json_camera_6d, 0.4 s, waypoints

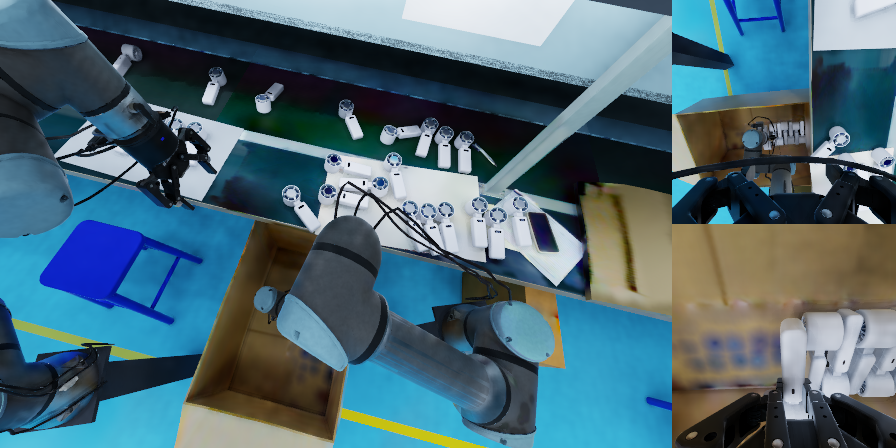R -83 364 1012, 42 46 79, 22 -89 40, 25. L -280 -71 542, 19 48 86, 30 -86 42, 87. Camera 769, 6 -42 -90
{"right": {"position": [-0.083, 0.364, 1.012], "rotation": [-0.881, -0.010, 0.473, 0.224, -0.889, 0.399], "gripper": 0.025}, "left": {"position": [-0.280, -0.071, 0.542], "rotation": [-0.934, -0.180, 0.307, 0.302, -0.858, 0.415], "gripper": 0.087}}

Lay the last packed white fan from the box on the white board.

{"right": {"position": [-0.070, 0.248, 0.853], "rotation": [-0.904, -0.028, 0.427, 0.075, -0.993, 0.094], "gripper": 0.000}, "left": {"position": [-0.280, -0.070, 0.542], "rotation": [-0.935, -0.180, 0.307, 0.302, -0.858, 0.415], "gripper": 0.088}}
